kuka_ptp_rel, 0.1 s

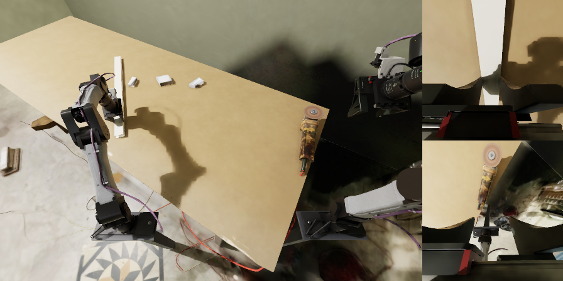R joints -12 85 109 -86 -5 -11, 276 -431 314, 47 -1 -88, 0 -100 1, 87. L joints 20 149 135 -58 1 3, 511 561 21, 30 9 -95, 29 -96 0, 41. Camera -123 59 738, 57 1 -82, 0 -100 -1

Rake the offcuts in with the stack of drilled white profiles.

L: PTP_REL {A1 -0.01, A2 -0.02, A3 0.07, A4 0.07, A5 0.00, A6 0.13}
L: GRIP(36.7)
